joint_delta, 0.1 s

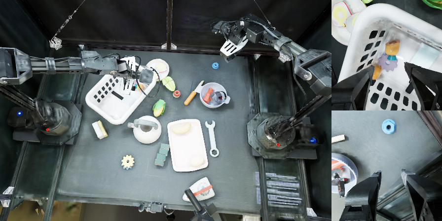R joints -60 6 14 1 70 -16, 316 -278 130, 1 0 -100, 73 -68 1, 31. L joints 24 0 29 12 44 22, 186 135 106, 25 -23 -94, -96 9 -27, 46. Camera -249 -24 942, 34 2 -94, 6 -100 0

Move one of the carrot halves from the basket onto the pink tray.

R500500500500500500501 L499522506502500493499
